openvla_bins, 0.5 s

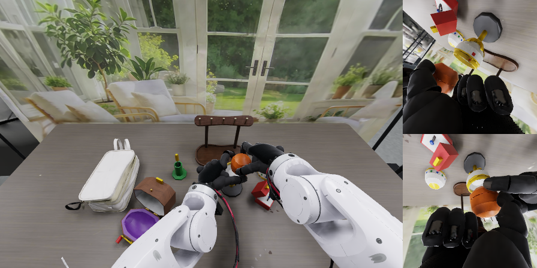R 134 94 539, -54 46 70, -32 66 -68, 55, tips -35 -113 210, -19 -181 206, -10 -118 108, 4 -116 107, 15 -113 96. L 112 121 561, 91 11 40, -23 -67 71, 58, tips -35 122 201, -18 185 195, -8 128 111, 4 125 96, 20 119 86. Camera 616, 0 -73 -68

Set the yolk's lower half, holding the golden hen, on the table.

130 112 114 128 129 128 35 128 128 128 128 128 128 128 128 128 128 128 128 128 128 128 128 127 127 128 128 128 41 128 128 128 128 128 128 128 128 128 128 128 128 128 128 128
